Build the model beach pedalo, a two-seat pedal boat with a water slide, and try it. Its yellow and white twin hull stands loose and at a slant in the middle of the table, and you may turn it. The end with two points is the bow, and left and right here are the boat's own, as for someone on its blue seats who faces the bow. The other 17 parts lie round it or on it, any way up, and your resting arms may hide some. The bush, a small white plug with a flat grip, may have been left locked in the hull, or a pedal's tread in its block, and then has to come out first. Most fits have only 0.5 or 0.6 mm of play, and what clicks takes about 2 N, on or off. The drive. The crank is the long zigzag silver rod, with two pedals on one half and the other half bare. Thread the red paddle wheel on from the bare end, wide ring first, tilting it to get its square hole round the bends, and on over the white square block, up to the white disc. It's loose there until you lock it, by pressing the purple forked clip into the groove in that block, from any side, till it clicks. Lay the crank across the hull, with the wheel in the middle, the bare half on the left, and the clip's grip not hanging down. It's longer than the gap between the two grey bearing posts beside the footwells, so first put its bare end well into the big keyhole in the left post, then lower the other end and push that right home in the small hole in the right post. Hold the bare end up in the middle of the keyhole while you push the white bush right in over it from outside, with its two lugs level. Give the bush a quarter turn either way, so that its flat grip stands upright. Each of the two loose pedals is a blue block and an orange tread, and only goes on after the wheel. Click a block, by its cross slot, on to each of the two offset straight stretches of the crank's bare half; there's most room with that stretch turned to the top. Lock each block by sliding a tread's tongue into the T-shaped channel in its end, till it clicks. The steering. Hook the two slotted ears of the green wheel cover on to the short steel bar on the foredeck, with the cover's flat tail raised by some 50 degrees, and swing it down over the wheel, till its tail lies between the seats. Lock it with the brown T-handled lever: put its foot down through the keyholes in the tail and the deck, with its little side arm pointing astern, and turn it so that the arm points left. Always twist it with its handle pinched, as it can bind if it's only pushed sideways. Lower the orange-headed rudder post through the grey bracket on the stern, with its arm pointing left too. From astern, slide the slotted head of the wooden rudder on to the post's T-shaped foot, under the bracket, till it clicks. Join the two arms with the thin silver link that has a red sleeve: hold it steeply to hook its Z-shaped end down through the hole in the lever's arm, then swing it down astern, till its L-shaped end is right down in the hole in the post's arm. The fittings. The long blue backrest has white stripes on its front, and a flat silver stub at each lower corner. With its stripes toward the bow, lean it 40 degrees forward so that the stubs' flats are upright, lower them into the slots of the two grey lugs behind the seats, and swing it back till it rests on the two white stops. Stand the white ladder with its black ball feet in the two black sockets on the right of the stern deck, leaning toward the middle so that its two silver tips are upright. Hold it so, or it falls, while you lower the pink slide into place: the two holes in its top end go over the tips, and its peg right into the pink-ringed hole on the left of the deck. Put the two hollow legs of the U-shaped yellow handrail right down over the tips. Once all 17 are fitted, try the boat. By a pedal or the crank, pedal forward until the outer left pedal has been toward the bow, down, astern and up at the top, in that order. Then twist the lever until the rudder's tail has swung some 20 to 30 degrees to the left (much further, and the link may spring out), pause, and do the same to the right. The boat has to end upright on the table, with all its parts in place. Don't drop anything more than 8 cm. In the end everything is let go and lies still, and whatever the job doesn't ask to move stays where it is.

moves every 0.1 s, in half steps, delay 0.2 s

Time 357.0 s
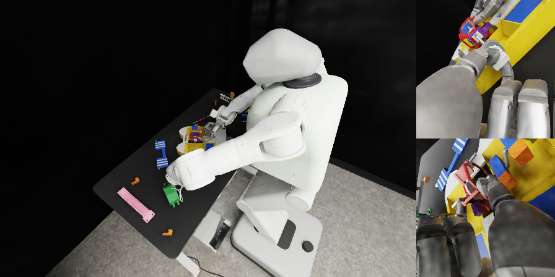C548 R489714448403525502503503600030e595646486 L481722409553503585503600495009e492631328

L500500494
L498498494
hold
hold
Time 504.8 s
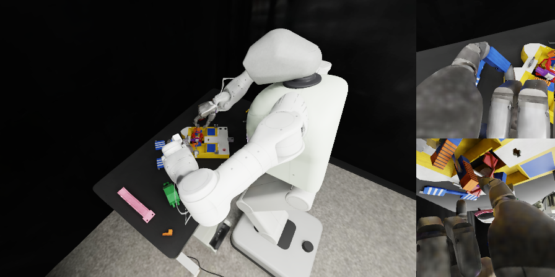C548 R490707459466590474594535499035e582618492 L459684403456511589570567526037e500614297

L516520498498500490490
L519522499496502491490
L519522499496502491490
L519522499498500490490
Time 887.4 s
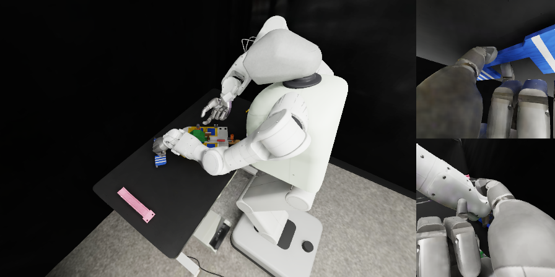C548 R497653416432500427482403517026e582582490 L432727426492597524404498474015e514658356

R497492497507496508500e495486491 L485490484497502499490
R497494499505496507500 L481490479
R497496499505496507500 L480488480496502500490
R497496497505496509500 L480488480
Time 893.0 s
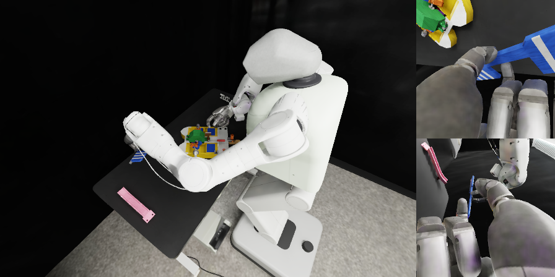C548 R508672423457507410559427466026e586601496 L429680395532595506406531513015e495636326

R511512500507496506500e523528510 L522504490497504497490
R511512500507496506500e528534513 L525506493498504494490
R510512505505498507500 L527510492498504494490
R510510503505496507500 L525508493496504495490e496476478
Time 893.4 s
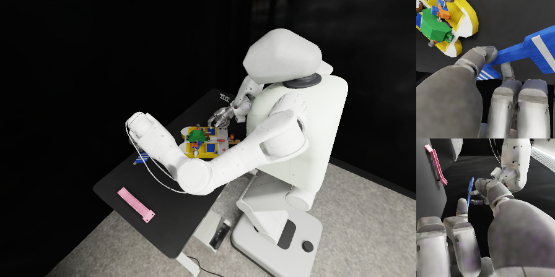C548 R511675424460510409564432464026e588605497 L435681393536593502408535517015e495633321

R511510502507496506500 L527508492496502495490e493470477
R511510500507496506500e522524507 L520504490497502497490
R511510500505496507500e526528507 L525508493498504494490
R510512505505498507500 L528508494497504493490
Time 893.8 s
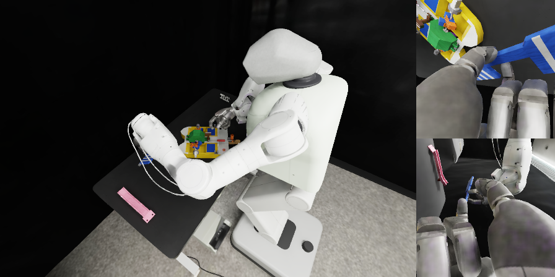C548 R513677423462512408569438464026e590607498 L441683392539592500410539519015e495630318

R504506500504498505500 L515506494e493472488
R504506500503498503500 L515506494499502496490e491466486
R506506500507496506500e519518506 L516500492499502496490
R506506500507496506500e524522506 L526506495498502494490
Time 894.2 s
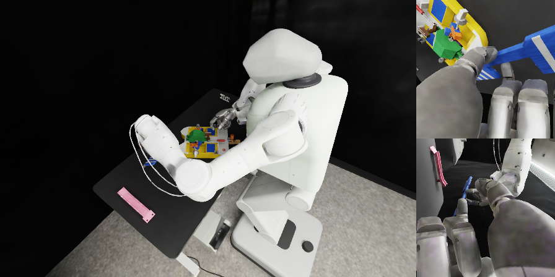C548 R515679424463513408572441463026e593611498 L445684391543590498412543520015e495628315

R508508503504496505500 L528508494498502494490
R507506502505496507500 L526508495498502494490e496474489
R506506500507496506500 L525508493498502494490e494468489
R506506500507496506500 L521502492498502494490
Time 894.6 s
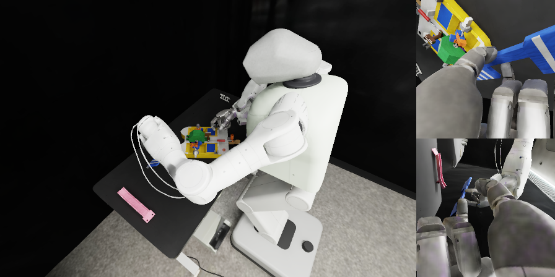C548 R516680424466515407576446463026e596613499 L452687391547588496414547521015e495626313

R506506500507496508500e518518502 L526508495498504494490
R504506500507496506500e520520503 L528508494498502494490
R505506502504496505500 L528506494497502493490e495476493
R504502500505494507500 L526506495497502493490e494470496
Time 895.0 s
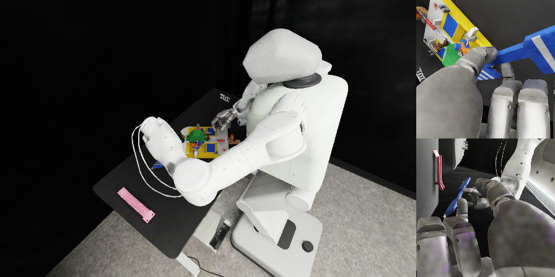C548 R517681424468519407579452463026e597615499 L457687390551586494417551522015e494622311

R504504499507496506500 L521500494498500494490
R502504499507496506500 L525504493498500494490
R503502501505496507500e513514501 L526506495498502494490
R503502501505496507500e518516502 L526508495497502493490e496478500
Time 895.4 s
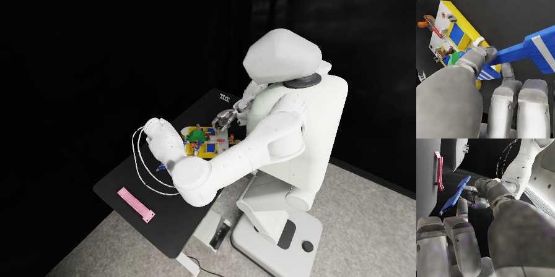C548 R518682424470521407583457464026e598616499 L462688389555583492420555522015e494619310

R504506500507496506500 L528508494497502493490e496474500
R502504499504496505500 L510498498
R500502500504498505500 L514500497499500496490
R500500500504496505500 L524502495497500493490
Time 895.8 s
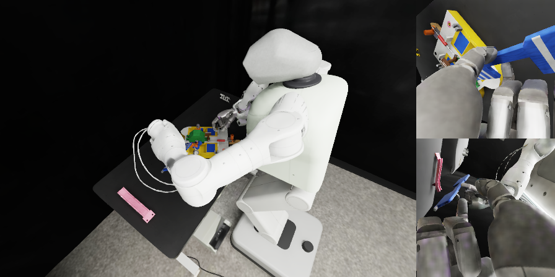C548 R518683424472523407586462465026e599618499 L467690388559580490423559523015e493616310

R500500500505496507500e511510500 L528504494497500493490e497480499
R500500500507496506500e513512501 L527504492497500493490e496474500
R501504502506496504500 L524500495497500493490
R498502501507496506500 L526502496497500493490
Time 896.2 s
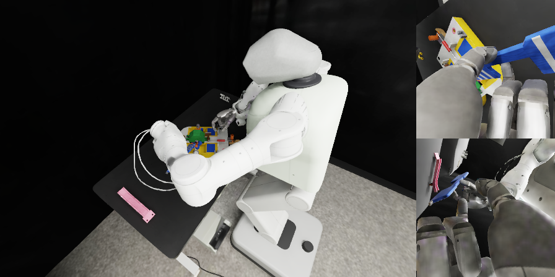C548 R518683424473525407588467466026e599618499 L473690387563577488426564521015e493614309

R500500500505496509500 L526504495497500493490
R500500500505496509500 L527504492497500493490e496482501
R498500501507494506500 L528502494496498491490e495476504
R496498501507494506500e506508500 L523496498496498491490
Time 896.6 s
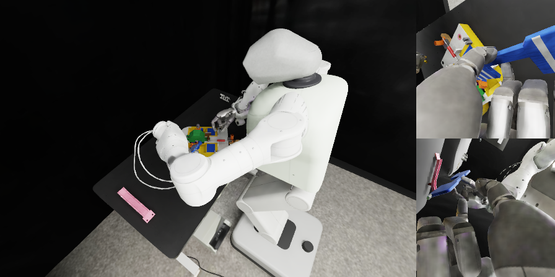C548 R518683424474528407590472467026e600619499 L478691386567573487429568520015e493613309

R496498500507496508500e511510500 L526498496496498491490
R496502501507496508500 L528498496496496491490
R494500502507496508500 L528500496496496491490e494476507
R496498501507496508500 L526500496496498489490e493472511
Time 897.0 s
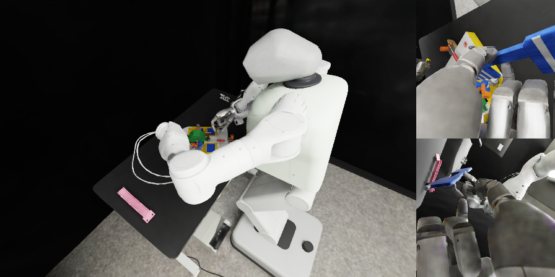C548 R517683425476532408593480469026e600620499 L484690385573567487435574517015e492609310

R496498501507496508500 L521494499496498491490
R493496503508494510500 L525496499494494489490
R488496502511494513500e499504498 L526492501493490488490
R486494503513494512500e499504498 L525490503493488488490e493472515
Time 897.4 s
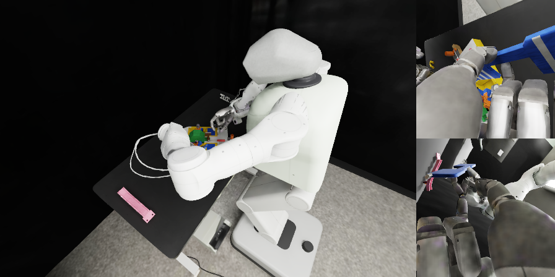C548 R516682425477535409595487471026e599619499 L490690385579561487441580512015e492606311

R487496505511494513500 L525492503493490488490e492468518
R493496503507496508500 L512492504497494493490
R488494502510496509500 L506490511495490493490
R481492507514494514500 L505484518495484491490e490462530
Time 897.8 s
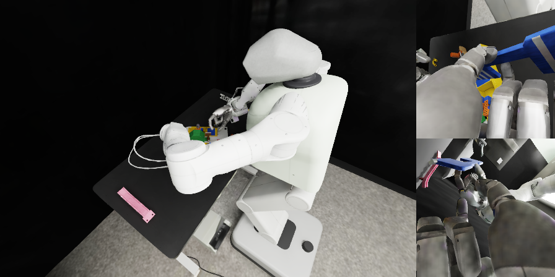C548 R514682426478540411597497474026e598619499 L495688385584554490447584505015e491602314

R479490506515492516500 L502480523495482491490
R484492504511494513500 L502486516495486493490
R486492503508496510500e500504500 L495490515497490497490e495472527
R487494505507496508500e502506499 L490490519497490499490e495468532
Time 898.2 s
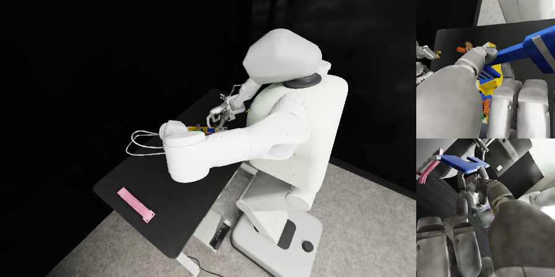C548 R510680427477547415597509479026e596618498 L496685389588547499453588496015e489596319

R489496506507498508500 L488486524498490501490
R489494504507498508500 L488488524498490501490
R486492503509498507500 L488488524498488501490
R484492504510496509500 L490488523497488499490e500466534
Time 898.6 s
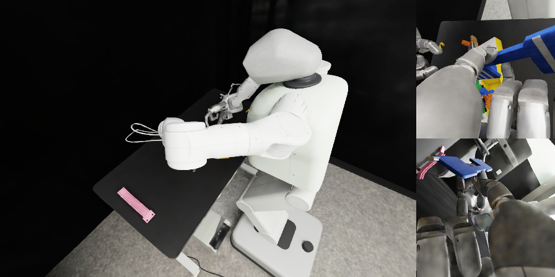C548 R507679428476550417597516482026e595618498 L494683394588547505454588490015e489591324

R489494504507498508500 L492490518497492499490e500462539
R491494504505498507500 L488490519499494503490
R489494504507498506500 L487490522501494504490
R487492505507498508500 L487490522501494504490e504472533
